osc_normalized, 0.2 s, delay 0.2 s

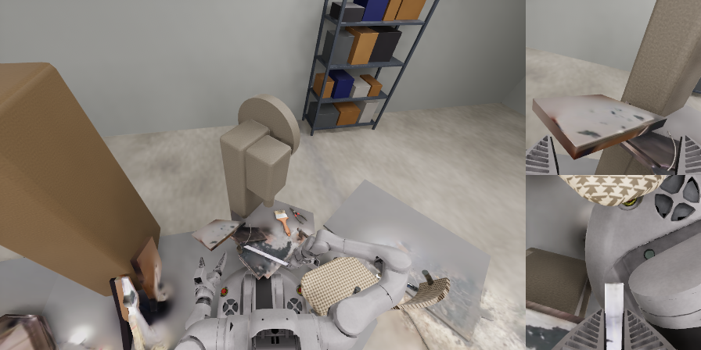R 371 -144 22, 11 24 -97, -91 42 0, 16. L 358 264 177, 93 1 -37, 12 -95 28, 119. Camera -75 50 1273, 68 -3 -74, -1 -100 3

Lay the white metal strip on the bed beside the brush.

[0.002, 0.000, 0.054, 0.000, 0.000, 0.000, 1.00, 0.000, 0.000, 0.000, 0.000, 0.000, 0.000, -0.98]
